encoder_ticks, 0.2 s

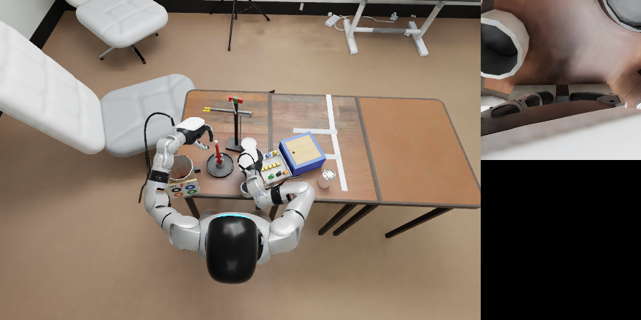R joints -51 -34 104 -21 -67 72 51, 351 -68 48, 13 -23 -96, 92 38 3, 19, tips -19 119 167, -20 149 172, -20 111 95, -39 113 88, -57 125 83. L joints -31 47 -16 12 16 0 -49, 401 123 165, -12 -49 -86, 95 -31 5, 24, tips 5 117 169, 5 153 172, 13 112 98, 34 115 95, 53 125 92. Camera -173 -20 1067, 49 1 -87, 4 -100 0
1470,1661,3228,1812,1288,2863,2627,19,-19,119,167,-20,149,172,-20,111,95,-39,113,88,-57,125,83,1691,2585,1861,2190,2227,2046,1486,24,5,117,169,5,153,172,13,112,98,34,115,95,53,125,92

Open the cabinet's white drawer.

1407,1641,3226,1753,1270,2875,2693,27,-19,119,167,-20,149,171,-20,111,95,-39,113,88,-57,125,83,1659,2569,1849,2296,2212,1944,1484,30,5,117,169,5,152,171,13,112,98,34,115,95,53,125,92
